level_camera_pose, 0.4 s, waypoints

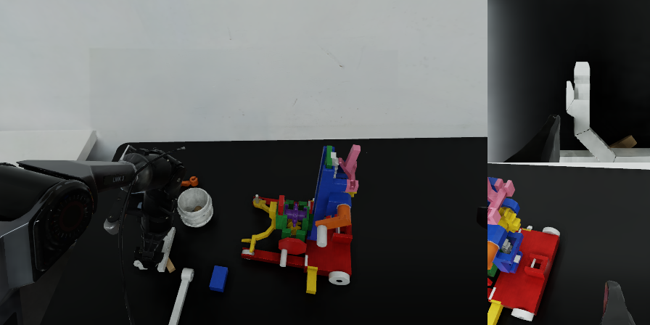R 310 332 206, -4 65 76, 100 0 5, 39. L -221 596 324, -29 95 -8, 5 10 99, 99. Camera 635, -3 73 68, 100 4 0
R578583301496565576600500505039 L445649331471595492505510599099

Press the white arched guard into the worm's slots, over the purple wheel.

L444652331470595491505511599100
